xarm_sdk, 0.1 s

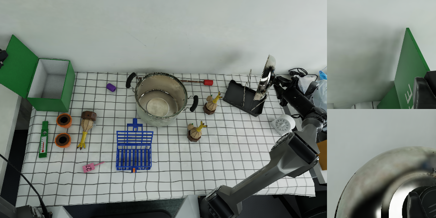R 450 -650 204, 94 6 -35, -34 -17 -93, 36. L 535 426 239, 88 -36 -33, -23 -90 38, 24. Camera -1 12 864, 44 -19 -88, -10 -98 16
right.set_servo_cartesian([449.8, -650.4, 203.9, -110.7, -7.9, -83.6])
right.set_gripper_position(307)
left.set_servo_cartesian([534.5, 426.4, 238.7, 131.2, -60.1, 30.7])
left.set_gripper_position(206)

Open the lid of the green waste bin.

right.set_servo_cartesian([447.8, -645.9, 216.3, -108.8, -8.0, -82.4])
right.set_gripper_position(0)
left.set_servo_cartesian([536.4, 424.4, 246.3, 127.8, -60.8, 33.2])
left.set_gripper_position(380)
